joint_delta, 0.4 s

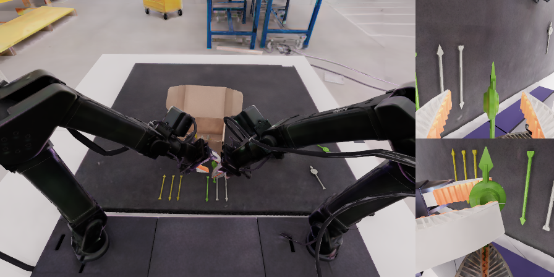R joints 45 79 34 -14 -31 51, 176 -24 104, 1 68 -73, -4 -73 -68, 2. L joints -43 88 35 5 24 -57, 216 -13 97, 16 -72 -68, 0 -68 73, 53. Camera -220 2 629, 72 0 -69, 0 -100 0

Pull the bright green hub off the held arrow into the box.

R500500500500500500498 L499501500509502497501
